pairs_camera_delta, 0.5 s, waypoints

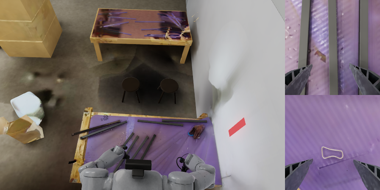R 371 636 1510, -2 54 84, 56 -69 46, 72. L -166 541 1552, 11 36 93, 85 46 -27, 69. Camera 1643, 3 -55 -84

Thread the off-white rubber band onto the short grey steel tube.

R: position x=-4 y=+13 z=+23 grip=-15 | L: position x=+6 y=+18 z=+20 rotation rx=-0.2 ry=-0.3 rz=-0.3 grip=-33
